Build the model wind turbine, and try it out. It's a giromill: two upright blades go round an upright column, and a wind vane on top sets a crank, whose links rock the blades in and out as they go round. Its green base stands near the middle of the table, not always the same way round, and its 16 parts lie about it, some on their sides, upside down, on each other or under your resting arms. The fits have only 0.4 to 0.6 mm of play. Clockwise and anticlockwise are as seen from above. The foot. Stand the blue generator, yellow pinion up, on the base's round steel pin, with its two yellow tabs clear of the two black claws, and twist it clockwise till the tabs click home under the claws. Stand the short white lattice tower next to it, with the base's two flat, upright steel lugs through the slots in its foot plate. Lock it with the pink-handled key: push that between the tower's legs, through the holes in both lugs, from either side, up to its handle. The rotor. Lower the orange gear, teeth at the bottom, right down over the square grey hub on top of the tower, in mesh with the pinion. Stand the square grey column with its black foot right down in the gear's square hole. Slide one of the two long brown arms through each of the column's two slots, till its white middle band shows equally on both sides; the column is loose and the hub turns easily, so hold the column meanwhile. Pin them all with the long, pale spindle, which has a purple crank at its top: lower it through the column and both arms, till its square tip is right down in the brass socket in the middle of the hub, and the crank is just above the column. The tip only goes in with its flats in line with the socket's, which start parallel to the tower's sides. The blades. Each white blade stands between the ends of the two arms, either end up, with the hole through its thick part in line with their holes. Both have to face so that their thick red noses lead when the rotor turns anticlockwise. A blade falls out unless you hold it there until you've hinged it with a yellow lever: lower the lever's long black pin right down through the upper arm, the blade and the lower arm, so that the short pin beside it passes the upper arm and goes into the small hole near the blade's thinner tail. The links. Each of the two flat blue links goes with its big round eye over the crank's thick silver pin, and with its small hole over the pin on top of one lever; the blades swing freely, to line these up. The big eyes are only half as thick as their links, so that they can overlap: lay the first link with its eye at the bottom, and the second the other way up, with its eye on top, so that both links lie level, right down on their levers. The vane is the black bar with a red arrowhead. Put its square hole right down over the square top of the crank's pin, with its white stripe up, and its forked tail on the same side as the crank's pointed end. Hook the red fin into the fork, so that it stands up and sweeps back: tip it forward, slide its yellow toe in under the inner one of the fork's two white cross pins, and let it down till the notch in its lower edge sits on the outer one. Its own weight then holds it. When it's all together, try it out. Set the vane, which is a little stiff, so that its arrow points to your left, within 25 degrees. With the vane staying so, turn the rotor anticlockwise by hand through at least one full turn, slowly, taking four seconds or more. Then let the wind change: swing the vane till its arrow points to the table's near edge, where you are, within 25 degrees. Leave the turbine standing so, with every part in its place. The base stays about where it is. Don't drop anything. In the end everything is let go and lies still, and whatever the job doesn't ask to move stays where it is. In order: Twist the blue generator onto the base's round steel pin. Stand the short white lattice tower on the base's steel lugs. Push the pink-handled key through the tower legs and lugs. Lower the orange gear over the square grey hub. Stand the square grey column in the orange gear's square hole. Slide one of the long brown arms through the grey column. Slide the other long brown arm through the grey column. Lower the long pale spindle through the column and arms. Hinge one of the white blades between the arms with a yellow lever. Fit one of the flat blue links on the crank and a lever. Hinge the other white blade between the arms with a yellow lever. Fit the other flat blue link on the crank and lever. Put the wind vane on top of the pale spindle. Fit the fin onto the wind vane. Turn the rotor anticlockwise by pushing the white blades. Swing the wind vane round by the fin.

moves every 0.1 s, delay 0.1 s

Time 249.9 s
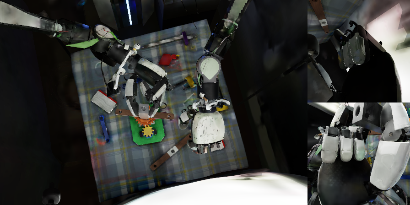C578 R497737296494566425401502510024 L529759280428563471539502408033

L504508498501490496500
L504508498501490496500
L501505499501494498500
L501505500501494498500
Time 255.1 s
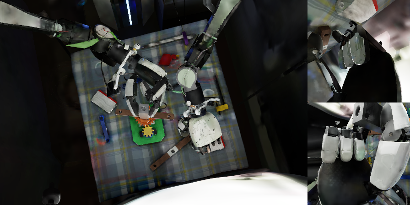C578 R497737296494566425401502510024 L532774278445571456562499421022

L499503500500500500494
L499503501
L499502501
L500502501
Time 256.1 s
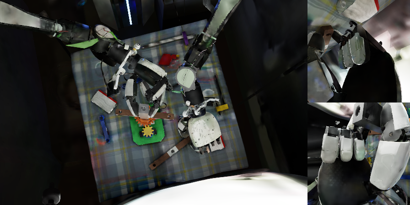C578 R497737296494566425401502510024 L531774278445570455562499421016

L503500501500500500494
L503500501500500500494
L502500501501500500494
hold
hold
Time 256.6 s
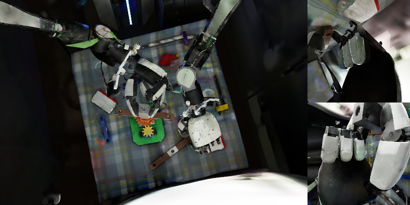C578 R497737296494566425401502510024 L531774278445570456562499421016

L500501500
hold
hold
L499501500
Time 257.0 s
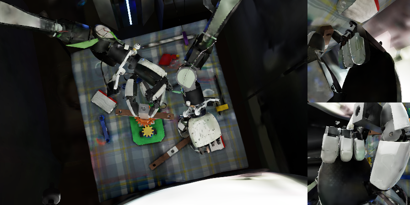C578 R497737296494566425401502510024 L531774278444570456562499421016

hold
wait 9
L500486500
L500472500
L498462498
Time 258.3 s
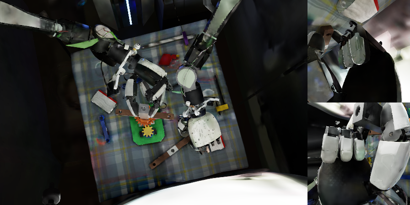C578 R497737296494566425401502510024 L530773280444572459561502421016

L500455495497499501490
L502469495497499501490
L501484496
L500494498
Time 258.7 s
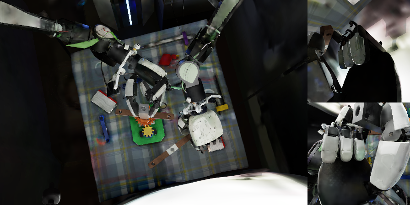C578 R497737296494566425401502510024 L531762279444571457561500421016

L499494497
L500494497
L500494497
L501495498
L500497498
L500497498
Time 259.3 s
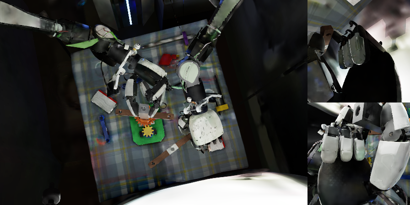C578 R497737296494566425401502510024 L531762279444571457561501421016

L499498499
hold
hold
hold
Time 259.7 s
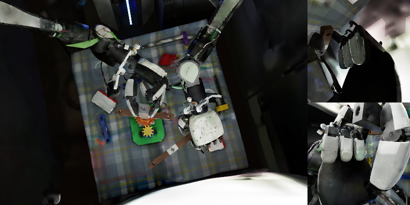C578 R497737296494566425401502510024 L531761279444571457561500421016

L505480504500507500490
L510461507500513500490
L517453508498516501490
L520458510498516502490
L521465512500516502490
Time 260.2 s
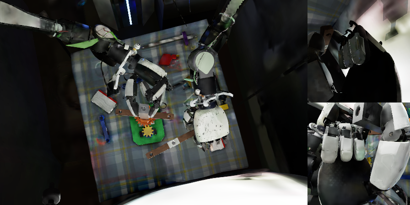C578 R497737296494566425401502510024 L535746282438573470542498409016

L519466511500517503490
L515467510499517504490
L514469510499516505490
L513472510500516506490
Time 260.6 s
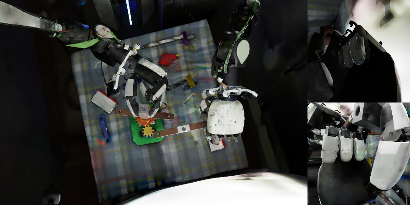C578 R497737296494566425401502510024 L541735287435575488516498401016

L514472510500516506490
L510481510500516506490
L505488510500515507490
L498494507500509506490
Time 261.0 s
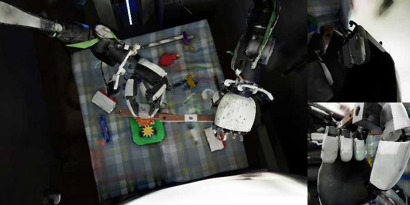C578 R497737296494566425401502510024 L546729290433575501496498400016

L492496504501503506490
L491499502
L491500501
L491501501
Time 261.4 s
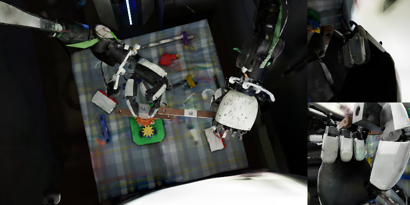C578 R497737296494566425401502510024 L544728291429571504494499400016

L492501501
L494501500
L497501500
hold
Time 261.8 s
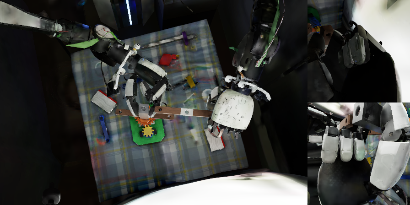C578 R497737296494566425401502510024 L542728291430571503494499400016

hold
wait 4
L498501500
L497502500
L496502500
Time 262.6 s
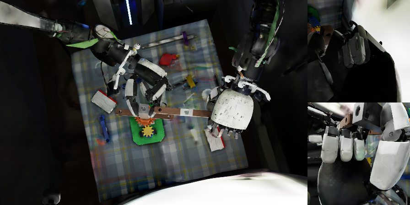C578 R497737296494566425401502510024 L542728291429571503494499400016

L495502500499500500490
L495502500
L495502501
L496501501
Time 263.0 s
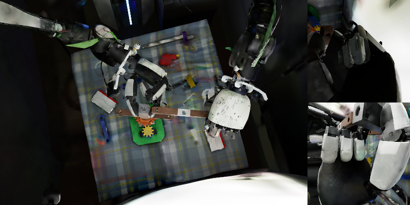C578 R497737296494566425401502510024 L540729291429571502495498400016

L495501500
L495501500
L495500501
L496500501
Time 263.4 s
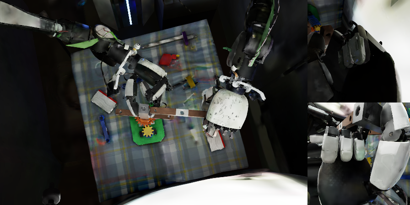C578 R497737296494566425401502510024 L538729291429571502495498400016

L497500500
hold
hold
L498499500
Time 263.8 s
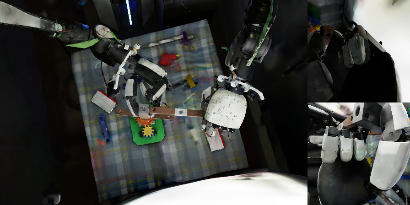C578 R497737296494566425401502510024 L538729292429571502495498400016

L496499500
L496499500
L496499501
L496500501
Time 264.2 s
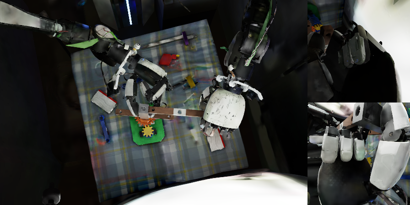C578 R497737296494566425401502510024 L537729292429571502495498400016

L496500500
L496500500
L496500500
L495500501
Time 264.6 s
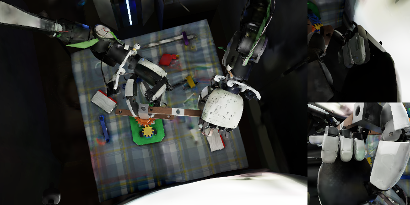C578 R497737296494566425401502510024 L536729292429571502495498400016

L496500501
L496500500
L496500500
L497500500
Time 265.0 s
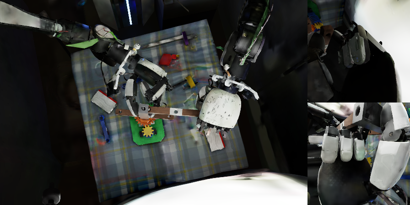C578 R497737296494566425401502510024 L534729292429571502495498400016

hold
hold
hold
L497499501
L495500501499500499490
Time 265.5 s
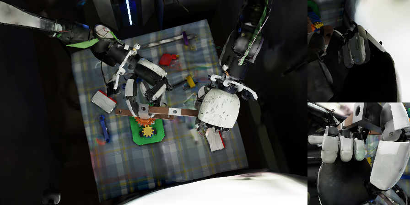C578 R497737296494566425401502510024 L534729292429571502495498400016

L493500501
L493500501
L492500501
L490500501
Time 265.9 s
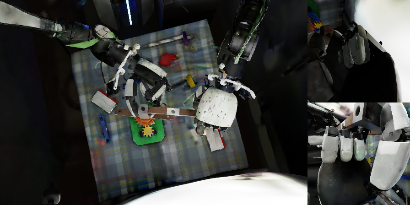C578 R497737295493566425401502510024 L533729292430572501496497400016

L490499501
L488499502
L500500500500500500490
L500500500
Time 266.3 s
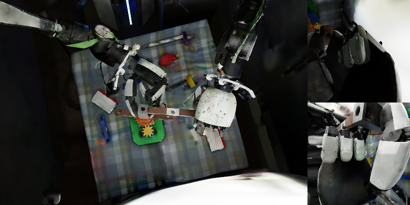C578 R497737295493566425401502510024 L532729292431573500496496400016

L498499500
hold
hold
L500501500
L501502500
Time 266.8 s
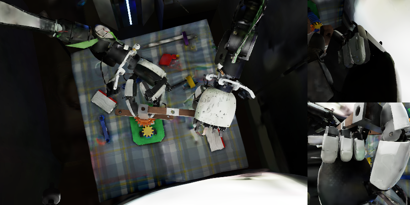C578 R497737295494566425401502510024 L532729292431573500496496400016

L502502500
L502501500
L501501500
L499500500
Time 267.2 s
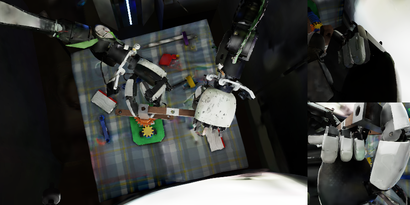C578 R497737295494566425401502510024 L532729292431572500495496400016

L498500501
L497500500
L496500500
L496500500
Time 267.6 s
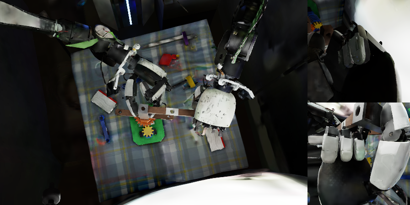C578 R497737295493566425401502510024 L532729292431572500496497400016

L495500500
L494500500
L493500501
L492500501
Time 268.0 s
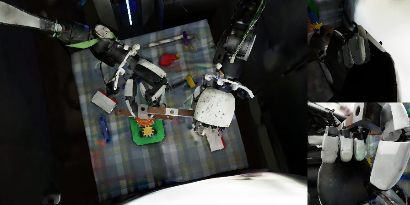C578 R497737295493566425401502511024 L532729292431572499497496400016

L493500501
L493500501
L493500501
L493500501
L493500501
L493500501
L494500501
L494500501
L495500501
L495500501
L497500501
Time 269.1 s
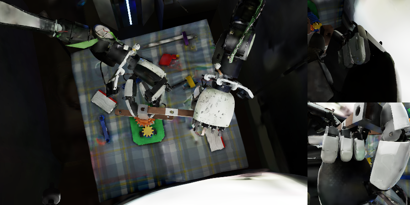C578 R497737295493566425401502511024 L532729292432573499497496400016

L498500501
L500499500
L502499500501500500490
L503499501
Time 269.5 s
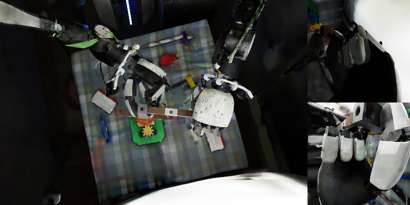C578 R497737295493566425401502510024 L531729291432573500496496400016

L504499500500499499490
L506500500
L508499500
L509499500500499498490
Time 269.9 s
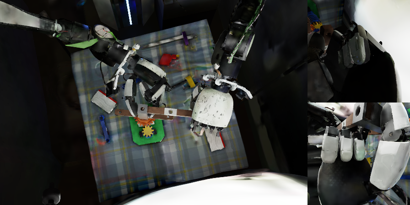C578 R497737295493566425401502510024 L531729292432573500495496400016

L510499500
L510499500
L513499498500498498490
L514499498500497498490
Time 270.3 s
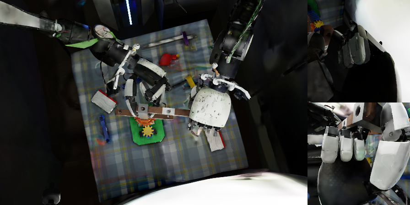C578 R497737296493566425400501510024 L529729292432573501494496400016

L514500498500497498490
L514500498499498498490
L510499498
L507500499
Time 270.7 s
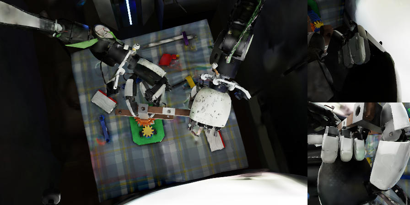C578 R497737296493566425400501510024 L530729292432574501494496400016

L505500499
L502500500
hold
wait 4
L499499500
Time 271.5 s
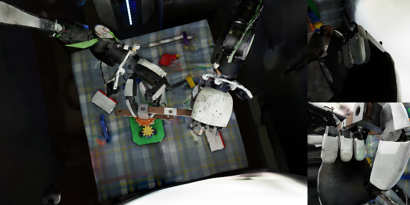C578 R497737295493566425400501510024 L531729292433574501495496400016

L498497500499500499490
L496498500
L494499501
L492500501
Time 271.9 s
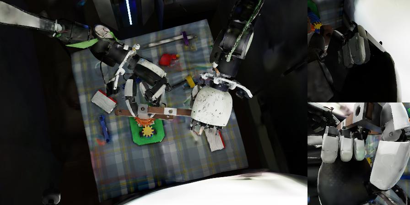C578 R497737295493566425401501510024 L531729292434575500496496400016

L491500501
L490500501
L490500501
L489500501
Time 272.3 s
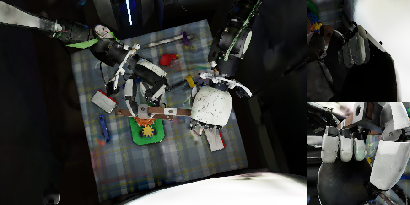C578 R497737295493566425401501510024 L531728292434575498497495400016

L487500501
L485500502
L484500502
L482500503
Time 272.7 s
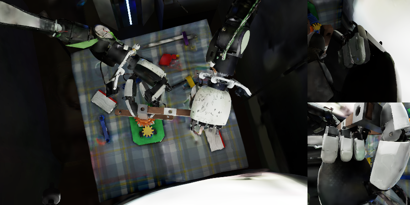C578 R497737295493566425401502511024 L530729292435576497499495400016

L500500500500500500490
hold
L497500501
L496500501
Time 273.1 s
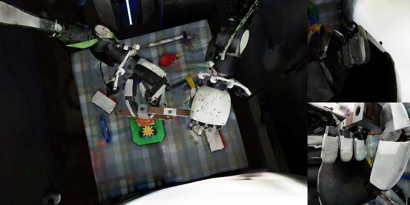C578 R497737295493566425401502510023 L530729292436576497499495400016

L496500500
L496499500500500500490
L496498500500500499490
L497496500
L497495500500501498490
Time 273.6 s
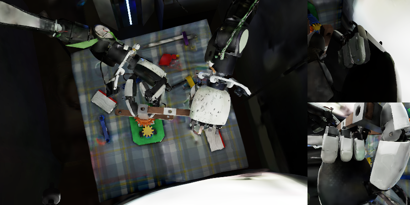C578 R497737295493566425401502510023 L530728292436577497499495400016

L495497500
L493498500
L492499501
L490499501
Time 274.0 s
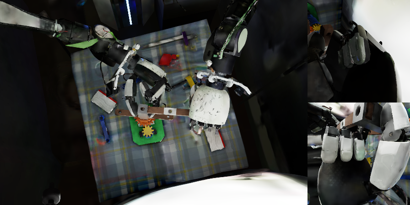C578 R497737295493566425401502510023 L530728292438578496499495400016

L489499501
L487500501
L485500501
L484500502
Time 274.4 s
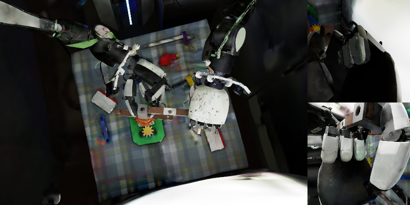C578 R497737295493566425401502511023 L530728292439579495500494400016

L485499502
L485499502500502502490
L485500502500502502490
L485500502500503502490
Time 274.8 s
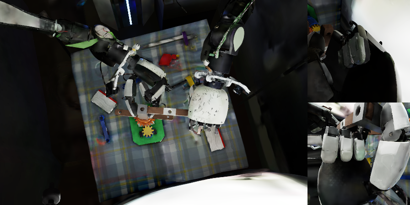C578 R497737295493566425401502511023 L530727292439579495501494400016

L485499502500503503490
L485498502500503503490
L486499502500502503490
L487499502500502503490
L489499502500502502490
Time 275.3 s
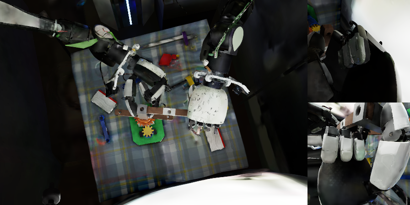C578 R497737295493566425401502511023 L530727292439579494501494400016

L489499502501502502490
L489499501501503502490
L490500501501503502490
L496500499
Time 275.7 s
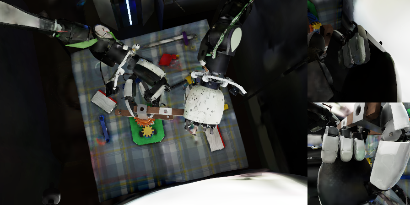C578 R497737295493566425401501511024 L526727292438578497498495400016

L507501497500500499490
L509501497
L509501497
L509501497
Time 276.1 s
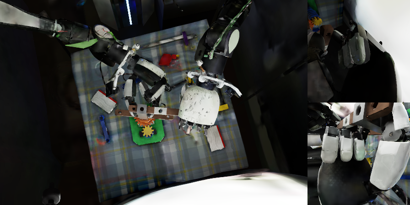C578 R497737295493566425401501511023 L524727292436577499495495400016

L509501497
L509501498
L508501498
L507501499
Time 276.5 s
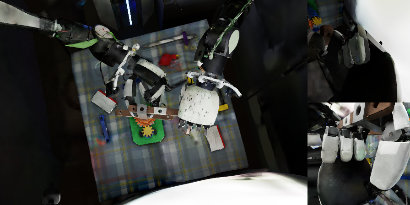C578 R497737295493566425401501511023 L524727292436577499495495400016

L506501499
L504500499
L503500500
L503500500
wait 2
L497500500
L494501500
